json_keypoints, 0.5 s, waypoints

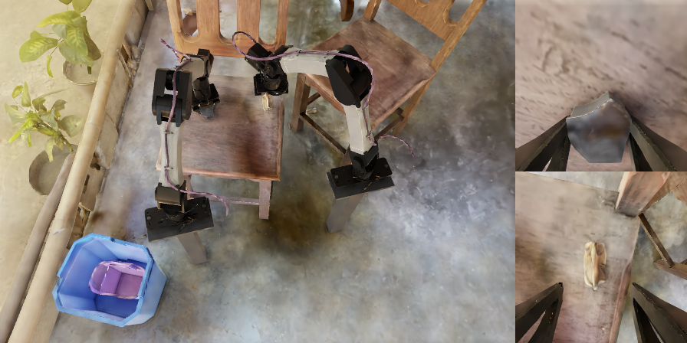R 367 -86 86, 34 -5 -94, -14 -99 0, 64. L 396 151 13, 2 0 -100, 16 -99 1, 49. Camera -469 160 1166, 44 -11 -89, -23 -97 0
{"right": {"points": [326.3, -80.4, 198.2, 373.2, -44.7, 85.7, 361.2, -127.4, 85.4]}, "left": {"points": [393.9, 151.3, 133.4, 401.6, 117.1, 13.6, 390.9, 185.0, 13.2]}}

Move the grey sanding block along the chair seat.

{"right": {"points": [331.5, -79.2, 181.3, 377.6, -41.9, 68.9, 366.7, -124.8, 68.0]}, "left": {"points": [394.2, 150.4, 133.5, 402.7, 106.1, 13.5, 388.4, 195.3, 13.5]}}
